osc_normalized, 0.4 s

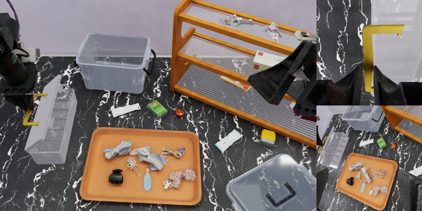R 261 -205 362, 88 43 -21, 28 -82 -49, 92. L 413 350 116, 21 -2 -98, 2 -100 2, 13. Camera -115 -3 734, 65 0 -76, 1 -100 0

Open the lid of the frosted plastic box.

[0.000, 0.000, 0.000, 0.000, 0.000, 0.000, -1.00, 0.001, 0.161, 0.035, -0.232, 0.014, -0.040, 1.00]
